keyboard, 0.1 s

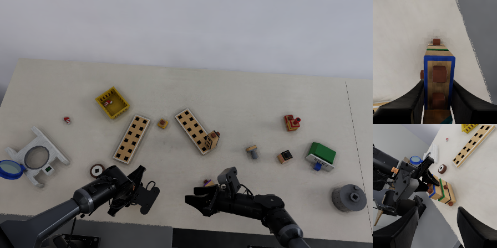R 26 790 107, -90 38 22, 44 76 47, 55. L -170 872 122, 0 100 0, -52 0 -85, 31. Camera 966, 0 92 39, 100 0 0

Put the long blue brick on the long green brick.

L> f1 x31
